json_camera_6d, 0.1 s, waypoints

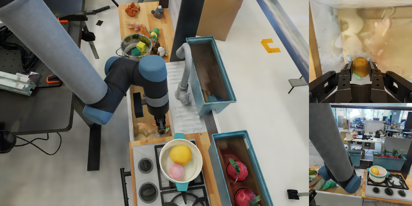R 25 91 759, 10 68 73, -13 -72 68, 29. Camera 669, 1 -46 -89
{"arm": {"position": [0.025, 0.091, 0.759], "rotation": [-0.986, 0.167, -0.015, -0.132, -0.717, 0.684], "gripper": 0.029}}

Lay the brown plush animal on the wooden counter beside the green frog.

{"arm": {"position": [0.027, 0.090, 0.754], "rotation": [-0.986, 0.169, -0.007, -0.127, -0.711, 0.692], "gripper": 0.001}}
